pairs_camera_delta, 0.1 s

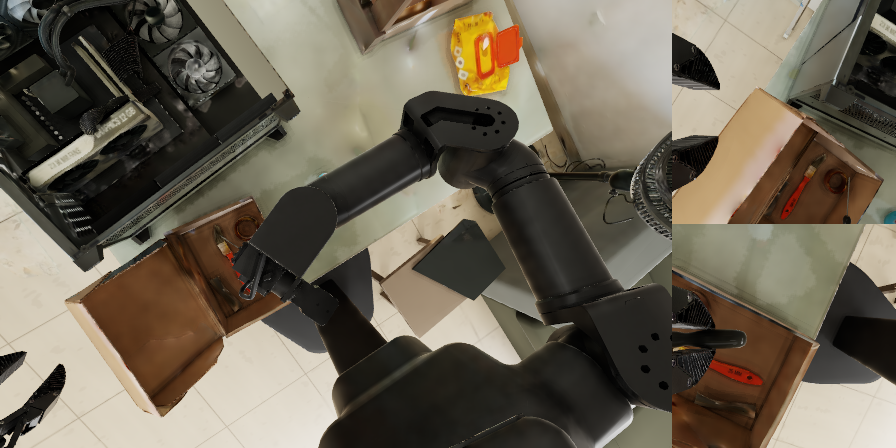R -149 85 713, -22 8 97, -55 81 -20, 17. L -421 204 481, -9 -35 93, 85 46 25, 42. Camera 870, 24 10 -97

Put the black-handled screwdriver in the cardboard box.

R: position x=-13 y=-4 z=+6 rotation rx=+8.1 ry=-0.8 rz=-3.9 grip=-15 | L: position x=+0 y=+0 z=+0 rotation rx=+0.1 ry=+0.0 rz=+0.1 grip=+1
